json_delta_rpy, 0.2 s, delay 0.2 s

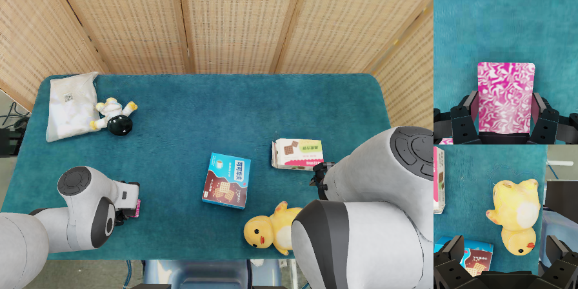R 327 -247 301, -2 -3 -100, -100 -3 2, 85. L 348 283 27, -4 0 -100, -100 0 4, 53. Camera 240 -20 876, 37 1 -93, 2 -100 0

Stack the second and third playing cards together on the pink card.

{"left": {"position": {"x": -0.1, "y": -0.3, "z": 0.4}, "rotation": {"roll": -0.2, "pitch": 0.1, "yaw": -0.1}}}
